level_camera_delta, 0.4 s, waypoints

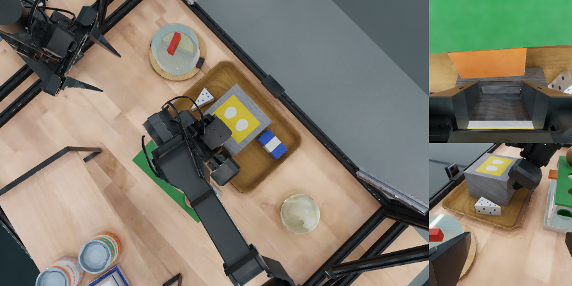R -230 570 190, 80 47 -38, -43 0 -90, 79. L -5 685 50, 31 91 28, -67 0 74, 51. Camera 732, 0 100 7, 100 0 0

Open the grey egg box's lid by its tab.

R500500500500500500501 L500499500500500500491
